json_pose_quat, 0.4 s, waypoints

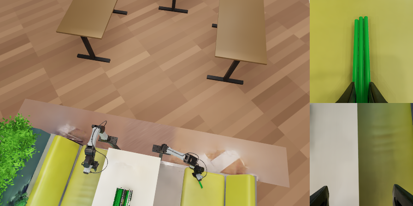R 356 -289 569, 57 0 -82, 0 -100 0, 68. L 203 791 13, 64 40 -66, 54 -84 0, 16. Camera 407 311 2421, -41 -8 -91, -19 98 0
{"right": {"position": [0.356, -0.289, 0.569], "rotation": [0.002, -0.955, 0.001, -0.297], "gripper": 0.068}, "left": {"position": [0.203, 0.791, 0.013], "rotation": [0.116, -0.874, -0.254, -0.398], "gripper": 0.016}}

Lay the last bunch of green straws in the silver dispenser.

{"right": {"position": [0.356, -0.289, 0.568]}, "left": {"position": [0.205, 0.800, 0.047], "rotation": [0.124, -0.871, -0.251, -0.405], "gripper": 0.015}}
